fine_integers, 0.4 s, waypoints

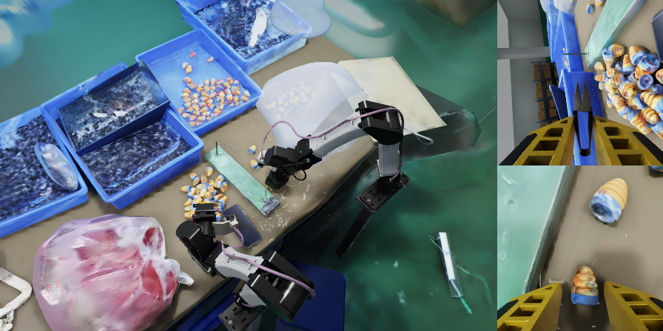R 290 -27 22, 40 17 -90, 39 -92 0, 40. L 295 252 139, 73 -60 -32, -27 17 -95, 16. Camera -168 474 1188, 40 -34 -85, -64 -77 0
28985,-2723,2246,-29216,-5866,-6725,3993,29486,25235,13925,-9865,19954,-14595,1631

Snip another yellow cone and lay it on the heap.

28834,-2910,1453,-29269,-6065,-6274,4030,29513,25223,13849,-9828,19993,-14627,1640
